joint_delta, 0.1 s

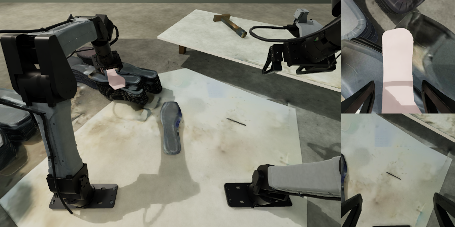R joints -13 76 95 -83 -6 -11, 271 -322 297, 45 0 -89, -1 -100 0, 98. L joints -4 123 113 -60 -11 -25, 499 279 131, 35 17 -92, 40 -92 -1, 66. Camera -85 4 548, 62 -1 -79, -1 -100 0

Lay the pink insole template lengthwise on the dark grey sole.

L499489466498505503499
